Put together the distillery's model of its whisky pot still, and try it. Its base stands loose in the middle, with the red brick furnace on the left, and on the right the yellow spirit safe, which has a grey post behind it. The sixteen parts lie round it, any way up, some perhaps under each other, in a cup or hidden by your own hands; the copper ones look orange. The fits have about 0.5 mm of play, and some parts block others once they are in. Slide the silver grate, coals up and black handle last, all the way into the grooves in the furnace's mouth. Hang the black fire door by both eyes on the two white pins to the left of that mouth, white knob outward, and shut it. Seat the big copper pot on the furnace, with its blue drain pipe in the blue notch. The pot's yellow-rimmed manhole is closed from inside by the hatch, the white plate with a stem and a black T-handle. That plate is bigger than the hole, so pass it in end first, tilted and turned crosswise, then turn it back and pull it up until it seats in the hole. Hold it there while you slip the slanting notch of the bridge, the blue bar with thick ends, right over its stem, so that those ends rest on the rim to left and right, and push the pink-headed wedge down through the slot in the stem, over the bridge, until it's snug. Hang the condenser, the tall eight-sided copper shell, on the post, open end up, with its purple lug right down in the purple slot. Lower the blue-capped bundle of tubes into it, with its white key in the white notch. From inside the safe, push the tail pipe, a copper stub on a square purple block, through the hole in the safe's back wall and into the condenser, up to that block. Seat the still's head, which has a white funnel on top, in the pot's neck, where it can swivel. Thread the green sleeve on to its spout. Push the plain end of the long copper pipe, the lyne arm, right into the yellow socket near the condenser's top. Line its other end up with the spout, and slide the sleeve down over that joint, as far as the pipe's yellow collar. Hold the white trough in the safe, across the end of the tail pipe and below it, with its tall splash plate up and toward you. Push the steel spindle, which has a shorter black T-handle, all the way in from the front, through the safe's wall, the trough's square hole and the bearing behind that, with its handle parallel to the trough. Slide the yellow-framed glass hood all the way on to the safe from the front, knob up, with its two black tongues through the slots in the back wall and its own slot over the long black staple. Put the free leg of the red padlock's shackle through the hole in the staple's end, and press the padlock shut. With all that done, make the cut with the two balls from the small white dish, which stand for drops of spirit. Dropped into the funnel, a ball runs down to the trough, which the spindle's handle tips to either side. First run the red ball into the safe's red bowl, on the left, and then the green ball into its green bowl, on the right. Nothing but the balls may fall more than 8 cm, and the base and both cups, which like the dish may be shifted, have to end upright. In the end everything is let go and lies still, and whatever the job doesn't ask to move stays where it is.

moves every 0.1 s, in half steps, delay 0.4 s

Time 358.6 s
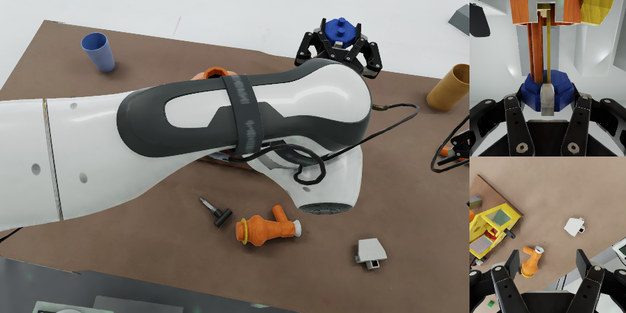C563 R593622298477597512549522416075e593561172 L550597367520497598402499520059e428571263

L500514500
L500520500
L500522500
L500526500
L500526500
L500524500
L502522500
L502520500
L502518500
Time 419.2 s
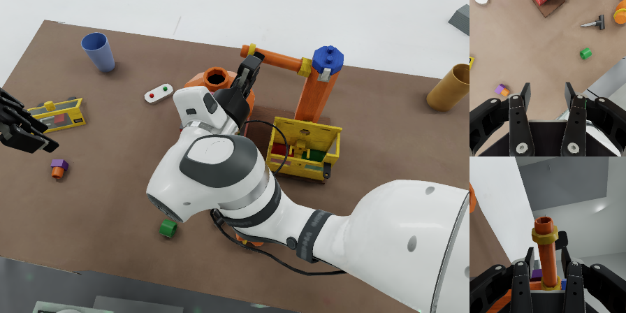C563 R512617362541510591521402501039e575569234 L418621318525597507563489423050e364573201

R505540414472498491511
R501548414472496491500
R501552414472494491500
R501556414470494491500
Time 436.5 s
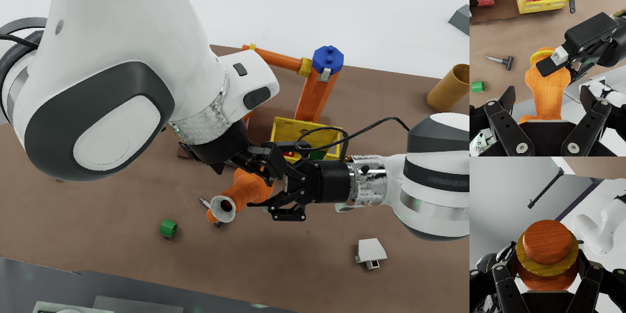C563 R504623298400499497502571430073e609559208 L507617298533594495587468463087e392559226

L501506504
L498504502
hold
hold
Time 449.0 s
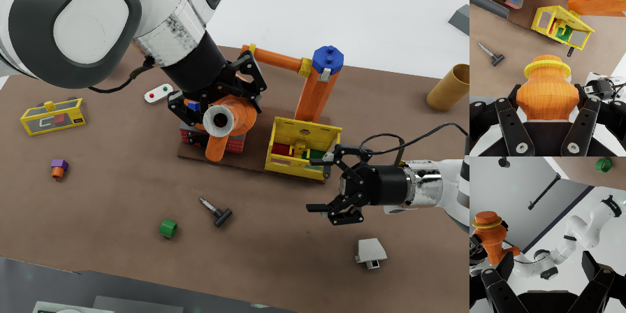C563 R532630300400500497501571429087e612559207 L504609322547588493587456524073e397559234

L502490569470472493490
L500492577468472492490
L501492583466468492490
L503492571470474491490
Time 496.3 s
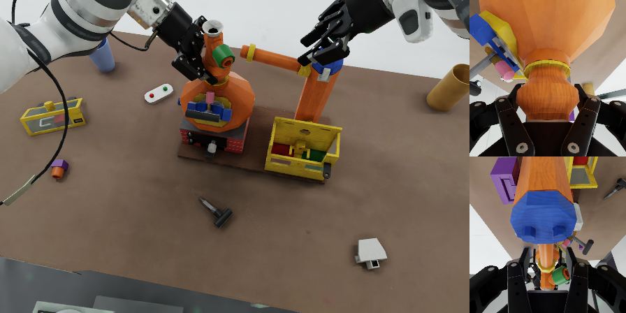C563 R534613363442581512478499402050e579569236 L495636372568571479530499595073e412571274

R468512514499502508500
R472506511502502510500
R472504511502502510500
R472504513502502510500
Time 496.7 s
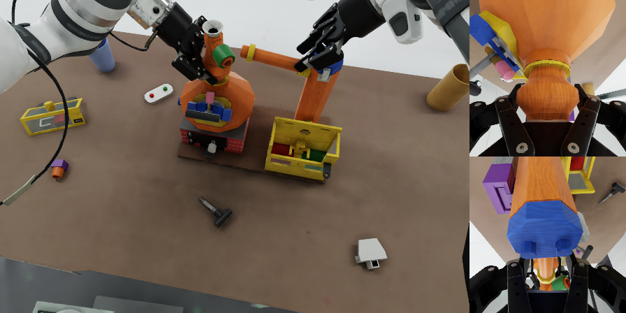C563 R532618364444583507479494402050e578572240 L495636372568571479530499595073e412571274

R472508513502502510500
R472510515504504509500
R472508515504504509500
R476504514504504509500
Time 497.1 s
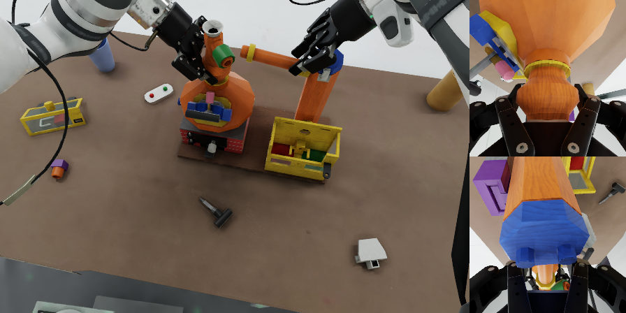C563 R530620364444583506480493402050e577573241 L495636372568571479530499595073e412571274

R477500510504502509500
R479498510504504509500
R481496509504504509500
R481496509504504509500
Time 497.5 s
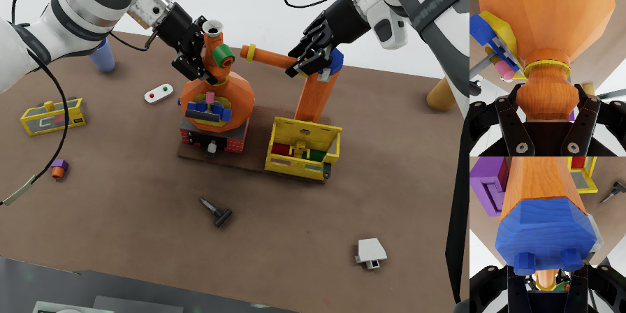C563 R529622364444583505480493402050e576573241 L495636372568571479530499595073e412571274

R481496509504502509500
R485500505501502508500
R490502502
R494504501
hold
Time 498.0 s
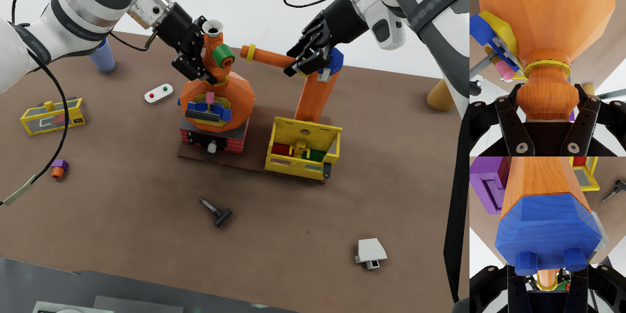C563 R528622365443582506479493402050e576573242 L495636372568571479530499595073e412571274

hold
hold
R504498497
R504498497
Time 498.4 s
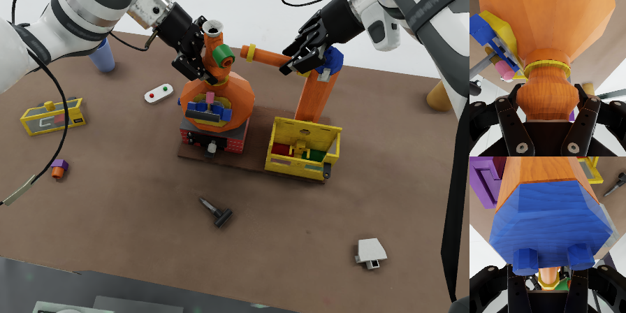C563 R526622366441580507478493403050e576574242 L495636372568571479530499595073e412571274

hold
hold
hold
hold
R500500498500500500460
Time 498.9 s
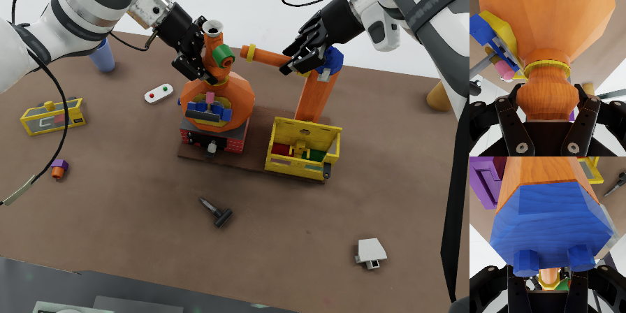C563 R526622366441580507478493403050e575574242 L495636372568570479530499595073e412571274

R500498498500500500460
R500498498500500500460
R500498498500500500465
R502498498500500500474
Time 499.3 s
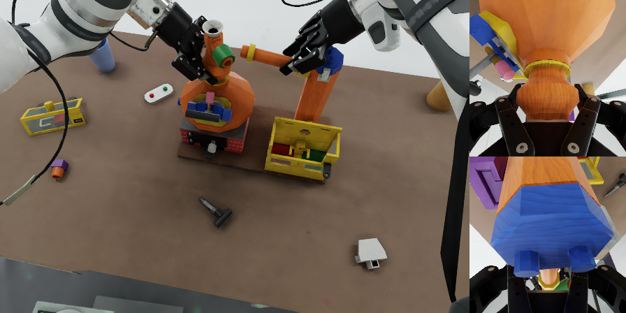C563 R526622366441580507478493403050e575574242 L495636372568570479530499595073e412571274

R502498498500500500474
R502498498500500500474
hold
hold
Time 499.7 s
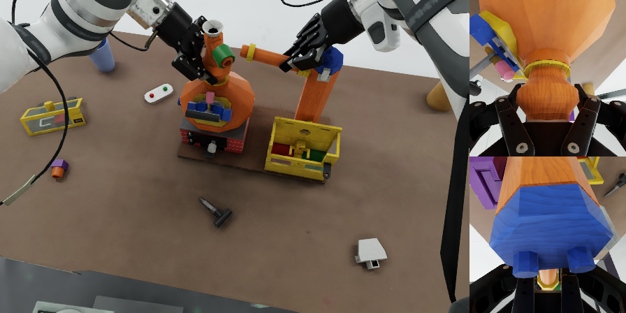C563 R526622366441580507479493403026e575573242 L495636372568570479530499595073e412571274

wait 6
R502498500503498506490
R502496500504496511490
R506496499504496513490
R508496501503498514490
R508498501502498510490
R508500501499500508490
R504500501
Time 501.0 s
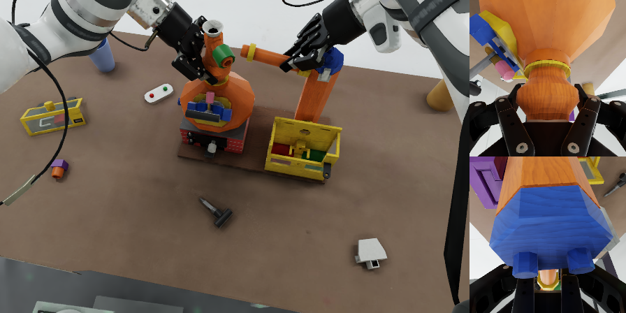C563 R527622366439579508480494402026e576573241 L495636372568570479530499595073e412571274

R504502501
R504502501
R504502501
R504502501
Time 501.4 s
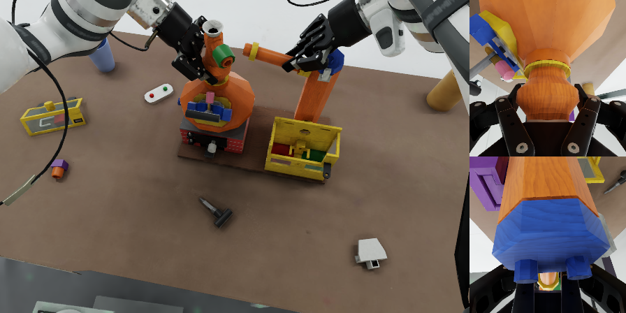C563 R527621365436577508481495402026e577572240 L495636372568570479530499595073e412571274

R504502501
R504502501
R504502501
R504504501
R504504501
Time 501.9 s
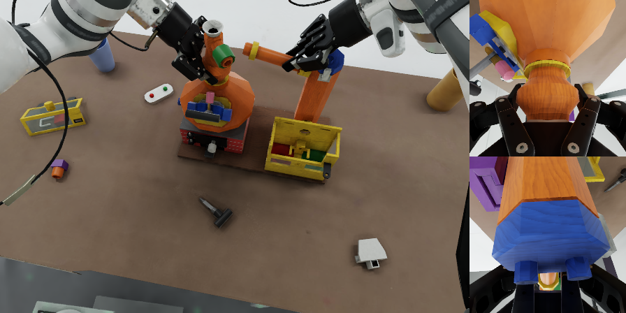C563 R527621365435576508480494402026e577572240 L495636372568570479530499595073e412571274

R504504501
R504504501
R504504501 L500500500500494500490
R504504501 L500500502500490500490
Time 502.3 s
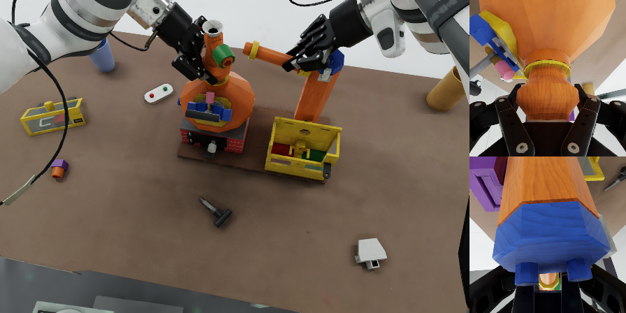C563 R527621365434575508481494402026e577572240 L495636372568570479530499595073e412571274

R504504501 L500500502500480500490
R504504501 L500500502500474500490
R504504501 L500502502502470502490
R504504501 L500502500502470502490
R504504501 L500502500502468502490
R504504501 L500502500502468502490
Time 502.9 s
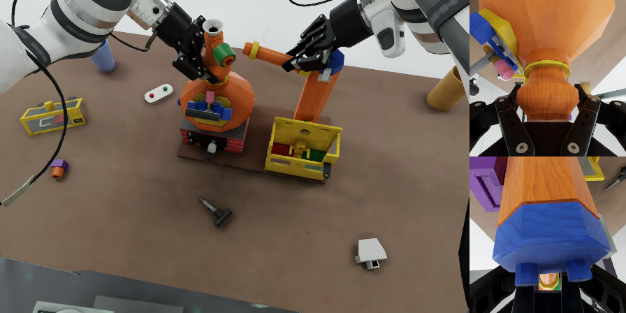C563 R527621365434575508481494402026e578572240 L495636373569570482525500597073e411570272

R504504501 L498502500502468502490
R504504501 L498502500502470502490
R504504501 L498502500502470502490
R504504501 L498502500502470500490
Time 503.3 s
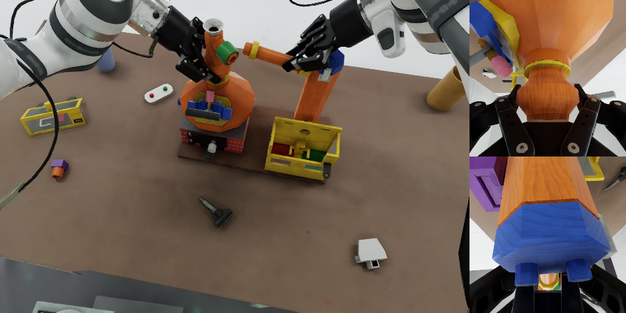C563 R527621365434575508481494402026e578572240 L495636374571570492510501599073e410567267

R504504501 L498502500502470500490
R504504501 L498502500502470502490
R504504501 L498502500502470502490
R504504501 L498502500502470502490
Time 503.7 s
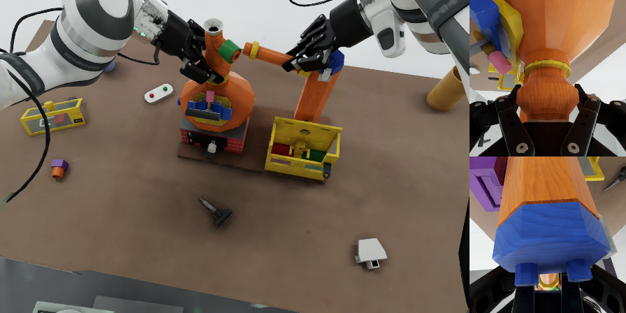C563 R527621365434575508481494402026e578572240 L495636374571570504494501600073e409565262

R504504501 L498502500502470502490
R504504501 L498502500502470502490
R504504501 L498502498502470502490
R504504501 L496502499503470504490
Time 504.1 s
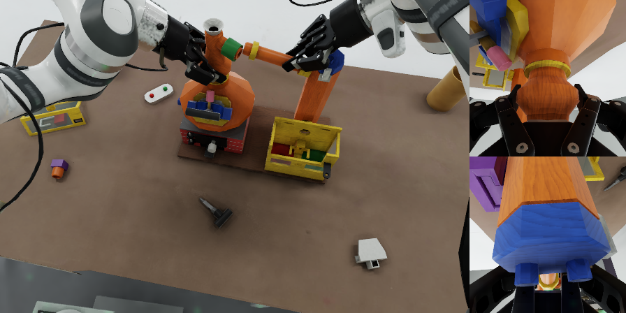C563 R527621365434575508481494402026e578572240 L495636375570570515479501598073e408563258

R504504501 L496502499503472504490
R504504501 L495502497501472504490
R504504501 L495502497501476506490
R504504501 L495502497501480506490
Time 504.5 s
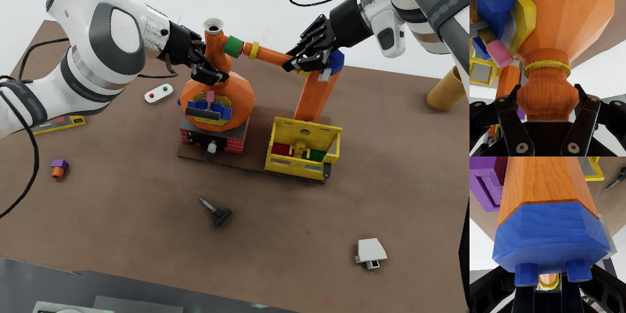C563 R527621365434575508481494402026e578572240 L495636376567570526463501593073e407562255

R504504501 L497502494501488506490
R504504501 L497504492501494504490
R504504501 L497502492
R504504501 L497502492
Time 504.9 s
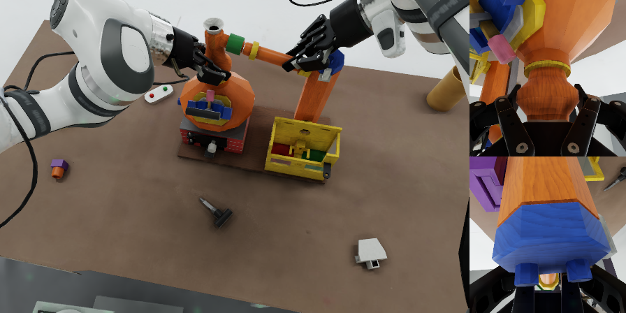C563 R527621365434575508481494402026e578572240 L495636377562570536450501586073e407562253

R504504501 L497502492
R504504501 L499502492
R504502501 L499502492
R504504501 L499502492
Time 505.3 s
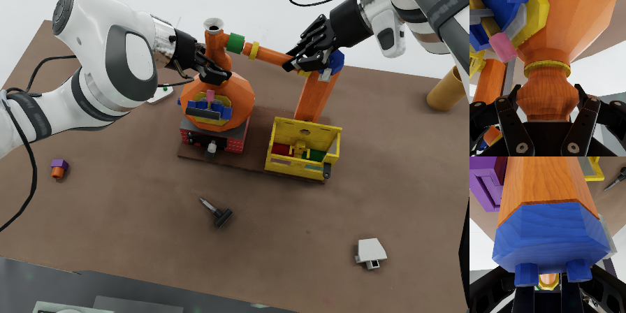C563 R527621365434575508481494402026e578572240 L495636377561570538446501584073e407562252

R504504501 L499502492501502506515
R504502501 L499502492501502506515
R504502501 L499502492501502506515
R504502501 L499502492501502504510
R504504501 L503494493
R504502501 L503490495
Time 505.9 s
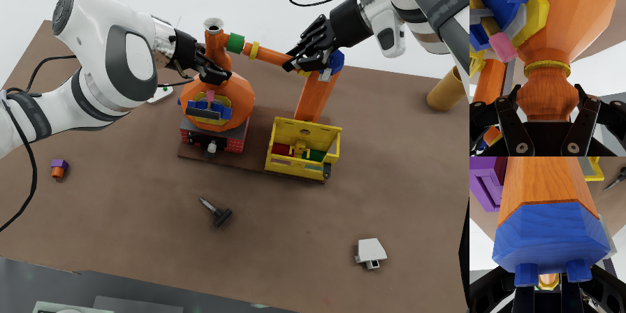C563 R527621365434575508481494402026e578572240 L495636377561570538446501584075e407562252

R504502501 L503490495
R504502501 L504490497
R504502501 L502490498
R504502501 L502490498
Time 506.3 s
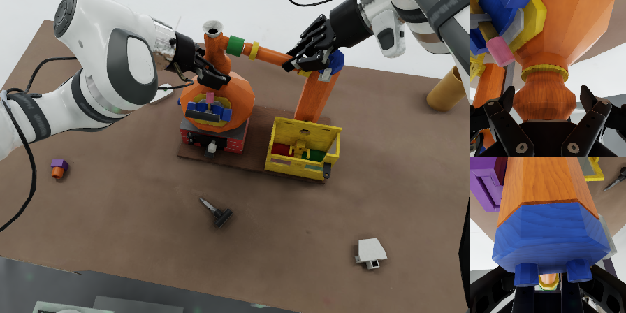C563 R527621365434575508481494402026e578572240 L494637376559571538446500584087e407562252

R504502501 L500494498
R504502501
R504502501
R504502501
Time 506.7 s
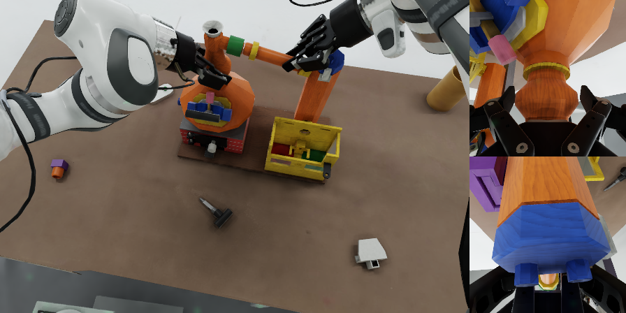C563 R527621365434575508481494402026e578572240 L494636376559571538446499584087e406562252

R504502501
R504502501
R504502501
R504502501
R504502501
